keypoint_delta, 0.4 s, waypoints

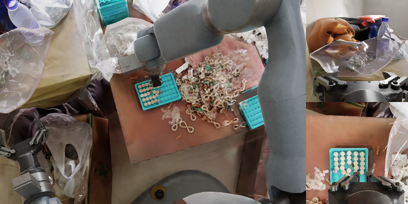R 0 1089 334, 0 100 0, -31 0 95, 14. L -384 964 185, -42 28 86, 90 1 43, 103. Camera 1117, 0 97 24, 100 0 0

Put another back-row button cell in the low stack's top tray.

R499498500494500513502500487
